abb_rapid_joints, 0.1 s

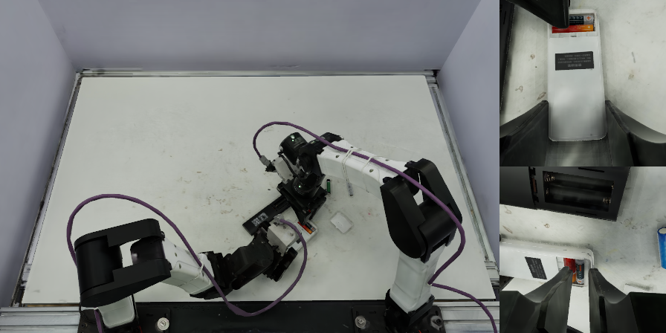R joints 33 108 73 -53 -9 -8, 249 -114 32, -5 16 -99, 66 -74 -15, 15. L joints -73 100 30 40 -20 -12, 169 -53 19, 58 -67 -47, -76 -65 0, 54. Camera -153 26 947, 51 0 -86, -1 -100 0
T_ROB_R: MoveAbsJ [33.0,108.1,73.3,-53.1,-8.8,-8.0], vmax, fine, tool0;
T_ROB_R: g_MoveTo 14.9;
T_ROB_L: MoveAbsJ [-72.8,99.6,29.9,39.8,-20.2,-12.3], vmax, fine, tool0;
T_ROB_L: g_MoveTo 53.8;

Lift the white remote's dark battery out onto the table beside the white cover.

T_ROB_R: MoveAbsJ [33.1,108.6,73.5,-53.3,-8.8,-7.9], vmax, fine, tool0;
T_ROB_R: g_MoveTo 14.5;
T_ROB_L: MoveAbsJ [-72.8,100.5,29.0,35.6,-19.6,-12.2], vmax, fine, tool0;
T_ROB_L: g_MoveTo 20.4;
